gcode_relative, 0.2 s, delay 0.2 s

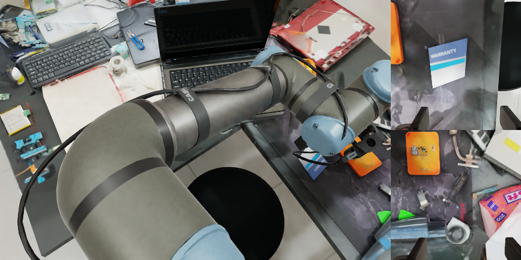R 337 -620 206, 0 0 -100, 52 -85 0, 87. L 392 -307 112, 11 8 -99, -53 85 1, 80. Camera 3 -8 866, 48 0 -88, 2 -100 1

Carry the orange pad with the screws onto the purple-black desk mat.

T1 G91 G1 X0.0 Y0.0 Z0.0 A0.0 B0.0 C0.0 S87.6
T2 G91 G1 X-0.3 Y2.1 Z3.9 A0.0 B0.0 C0.0 S79.7
